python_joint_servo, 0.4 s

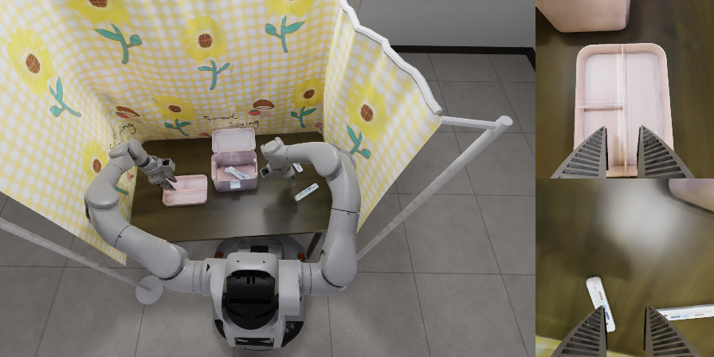R joints 46 -9 -139 -94 43 -40 49, 535 -141 122, 13 -27 -95, 91 41 1, 49. L joints -32 66 132 -69 -32 -5 -63, 508 423 85, 3 -26 -97, -100 -9 0, 40. Camera -155 -40 1425, 47 0 -88, 2 -100 1
right.servo_j([0.796, -0.158, -2.431, -1.641, 0.755, -0.693, 0.855])
right.gripper.move(0.049)
left.servo_j([-0.553, 1.146, 2.312, -1.209, -0.560, -0.082, -1.094])
left.gripper.move(0.040)

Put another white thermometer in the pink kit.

right.servo_j([0.801, -0.175, -2.491, -1.809, 0.651, -0.773, 0.782])
right.gripper.move(0.050)
